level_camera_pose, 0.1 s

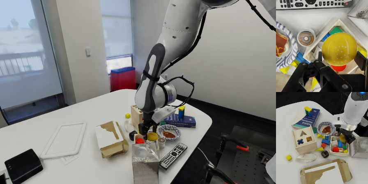R 46 503 643, 0 100 0, -74 0 -68, 67. Camera 612, -1 37 93, 100 4 0
R512626411500600500426500432067

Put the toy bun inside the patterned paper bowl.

R512626410500600500426500432027
